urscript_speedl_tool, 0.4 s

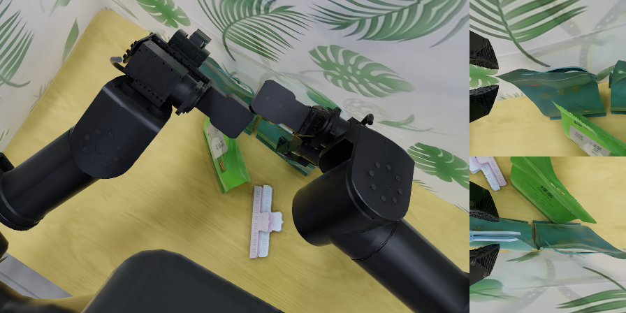R 99 780 183, -19 94 29, 51 -16 84, 31. L -74 736 313, 5 87 49, -63 41 -66, 23. Camera 987, 0 98 17, 100 0 0

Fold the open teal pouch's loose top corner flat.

speedl(in_tool([0.001, 0.000, -0.001, 0.00, 0.01, 0.00]), a=5) # right
rq_move(255) # right
speedl(in_tool([0.000, 0.001, 0.000, 0.00, 0.00, 0.00]), a=5) # left
rq_move(191) # left
